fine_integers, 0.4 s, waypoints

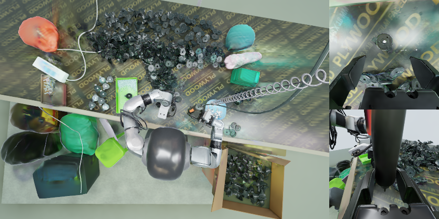R 198 -115 166, 37 93 -4, 92 -37 -10, 35. L 202 27 73, -25 0 -97, 18 98 -4, 81. Camera 144 27 851, 6 1 -100, 11 -99 0
19842,-11482,16624,-15489,-9442,-13868,3453,20172,2732,7339,-2692,-28794,280,8113

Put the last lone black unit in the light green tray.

19805,-11536,16586,-15399,-9480,-13940,0,18337,1122,6939,-10056,-28288,-715,8130
